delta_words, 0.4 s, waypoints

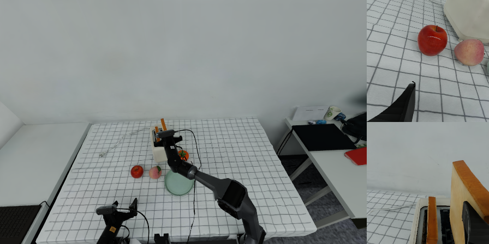R -116 642 551, -28 17 94, 96 2 28, 9. L -307 816 255, 9 41 91, 97 -26 3, 100. Camera 942, -2 72 70, 100 3 0

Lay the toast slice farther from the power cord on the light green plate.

R right 45 down 16 near 89 tipnear 6 ccw 5 tipleft 15 close 1 L right 0
